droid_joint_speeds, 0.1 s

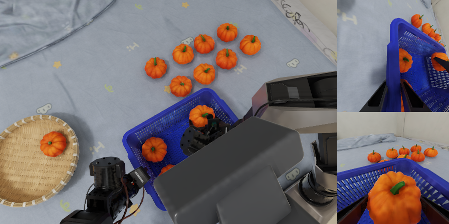R joints 49 110 -38 -23 -59 54, 310 -172 87, 69 -30 -66, -41 -91 -1, 74. L joints -38 101 -41 -17 -6 -37, 277 73 89, 24 -53 -81, -3 -84 54, 17. Camera 176 46 747, 31 -20 -93, -54 -84 0

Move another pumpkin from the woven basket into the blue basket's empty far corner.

[-0.08, 0.33, 0.14, -0.57, 0.04, -0.11, 0.64, 0.00, 0.00, 0.00, 0.00, 0.00, 0.00, 1.00]
